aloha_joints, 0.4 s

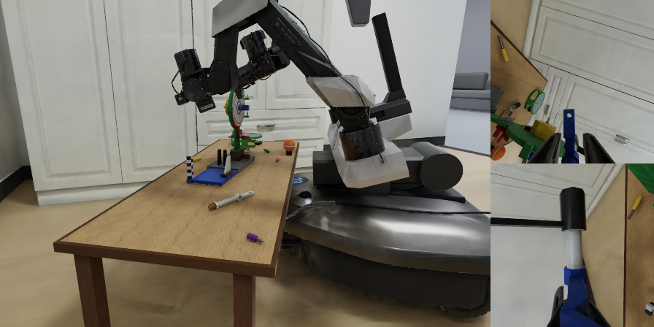R joints 66 134 -97 -28 -65 95, 384 105 576, 92 3 -39, -39 -4 -92, 13. L joints -11 116 -50 -68 -65 -95, 415 112 567, 26 -96 -7, 37 3 93, 22. Camera 76 1048 600, 21 -95 -25, -98 -21 0
[-0.189, 2.028, -0.872, -1.180, -1.131, -1.660, 0.23, 1.158, 2.342, -1.701, -0.493, -1.135, 1.663, 0.13]

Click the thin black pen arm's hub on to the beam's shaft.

[-0.080, 1.901, -0.751, -1.152, -1.142, -1.803, 0.23, 1.158, 2.342, -1.701, -0.493, -1.135, 1.663, 0.00]
